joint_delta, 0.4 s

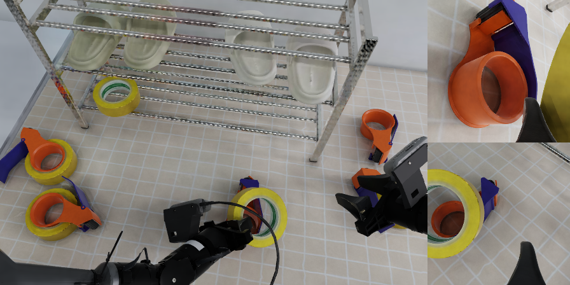R joints -7 71 -56 46 57 -71, 303 -197 230, 50 55 -67, 74 -68 -1, 51. L joints -68 86 -38 -79 -29 5, 242 -3 121, 68 -46 -56, 3 -75 66, 42. Camera 13 2 768, 54 10 -84, 18 -98 0

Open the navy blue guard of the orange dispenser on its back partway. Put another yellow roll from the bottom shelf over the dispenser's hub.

R672579466304463775499 L721407483554747705458
